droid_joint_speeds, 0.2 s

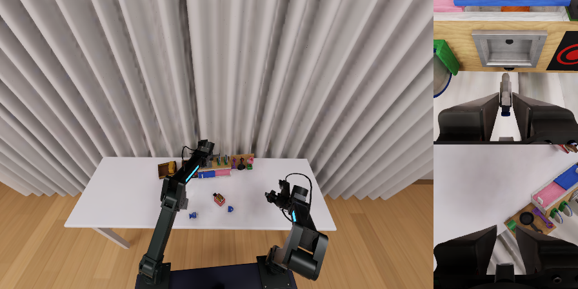R joints -31 76 34 -19 -36 3, 296 -302 149, 63 32 -70, 20 81 55, 23. L joints -26 146 127 -31 -17 -21, 600 23 142, 67 -1 -74, -2 100 -3, 14. Camera -112 -5 1016, 68 -4 -73, -6 -100 0

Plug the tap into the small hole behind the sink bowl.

[-0.13, -0.01, -0.03, 0.01, -0.07, -0.20, 0.72, 0.00, 0.13, 0.21, -0.13, -0.04, 0.02, 1.00]
